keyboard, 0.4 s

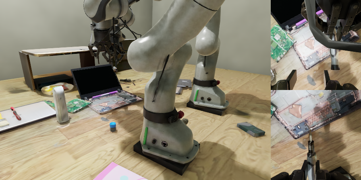R -121 189 980, 8 91 -42, 98 0 19, 17. L -161 144 889, -3 95 30, 99 -2 16, 52. Camera 437, 0 32 95, 100 0 0

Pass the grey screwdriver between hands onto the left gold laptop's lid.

R> a2 r1 s2 e1 x17 L> d15 f23 w12 e1 x1
